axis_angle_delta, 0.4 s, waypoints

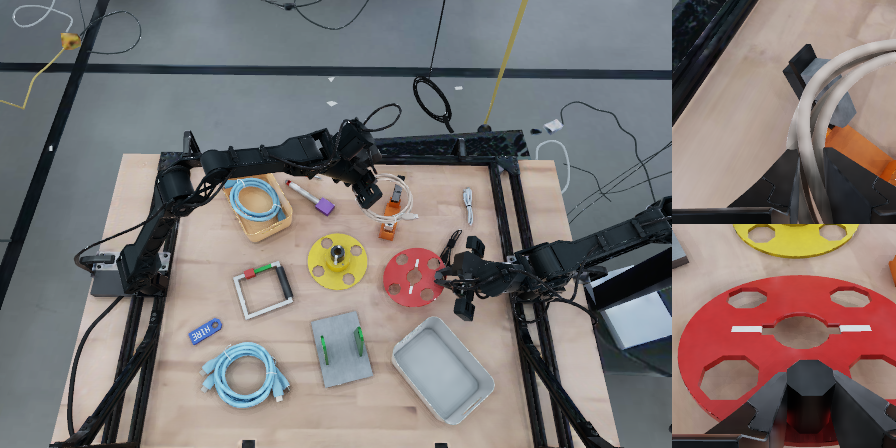R 3 -230 89, 21 72 -66, 96 -28 0, 18. L 237 -77 127, 23 -62 -75, -90 -43 8, 12. Camera -301 6 1029, 42 0 -91, 1 -100 0

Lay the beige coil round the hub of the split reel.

right position: 0.0 0.0 0.0; gripper: 0.5
left position: -8.9 4.4 -1.8; rotation: -0.02 0.00 -1.00 41.5; gripper: 0.0
